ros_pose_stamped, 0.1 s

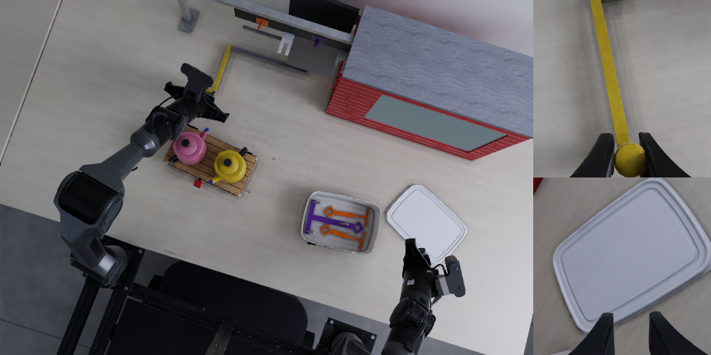R 257 -375 124, 57 -16 -80, -72 -57 -40, 21. L 463 224 68, 60 -10 -79, -16 -99 0, 16. Camera 180 -35 1232, 12 4 -99, 34 -94 0
right_pose: {position: {x: 0.2575, y: -0.3751, z: 0.1238}, orientation: {x: -0.833, y: 0.457, z: -0.304, w: 0.071}}
right_gripper: {position: 0.0212}
left_pose: {position: {x: 0.4628, y: 0.2237, z: 0.0681}, orientation: {x: 0.944, y: -0.077, z: 0.319, w: 0.026}}
left_gripper: {position: 0.0163}

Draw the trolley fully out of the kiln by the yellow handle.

right_pose: {position: {x: 0.2526, y: -0.3833, z: 0.1431}, orientation: {x: -0.914, y: 0.294, z: -0.281, w: -0.004}}
right_gripper: {position: 0.0217}
left_pose: {position: {x: 0.4612, y: 0.3026, z: 0.0678}, orientation: {x: 0.946, y: 0.001, z: 0.324, w: 0.000}}
left_gripper: {position: 0.0090}
